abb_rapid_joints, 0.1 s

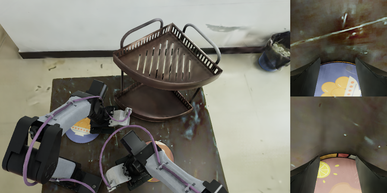R joints 60 94 50 -42 -22 -78, 106 15 23, -28 24 -93, 65 76 0, 62. L joints 1 86 42 -41 21 76, 231 206 21, 9 -36 -93, -97 -25 1, 61. Camera 8 -2 895, 43 9 -90, 33 -94 6
T_ROB_R: MoveAbsJ [59.9,93.7,49.9,-41.9,-21.8,-78.2], vmax, fine, tool0;
T_ROB_R: g_MoveTo 61.8;
T_ROB_L: MoveAbsJ [1.2,86.0,41.7,-40.9,21.4,75.7], vmax, fine, tool0;
T_ROB_L: g_MoveTo 60.5;

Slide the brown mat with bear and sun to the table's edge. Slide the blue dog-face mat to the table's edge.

T_ROB_R: MoveAbsJ [55.0,94.1,49.8,-42.2,-21.3,-78.1], vmax, fine, tool0;
T_ROB_R: g_MoveTo 61.5;
T_ROB_L: MoveAbsJ [6.1,85.9,41.7,-41.1,20.9,75.7], vmax, fine, tool0;
T_ROB_L: g_MoveTo 59.8;
